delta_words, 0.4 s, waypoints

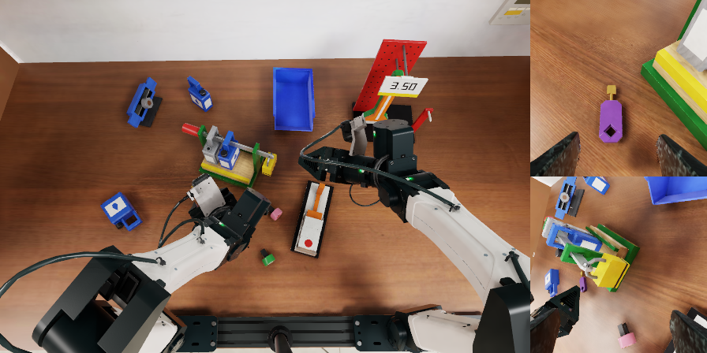R 104 644 293, -71 56 42, 68 70 22, 78. L -148 738 238, -46 61 65, 82 0 57, 54. Camera 790, -1 93 37, 100 1 0

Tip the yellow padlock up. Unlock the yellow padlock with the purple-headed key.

R left 28 down 38 near 9 tipaway 29 ccw 23 tipright 7 open 1 L left 8 down 2 tipaway 2 ccw 2 tipleft 1 close 1
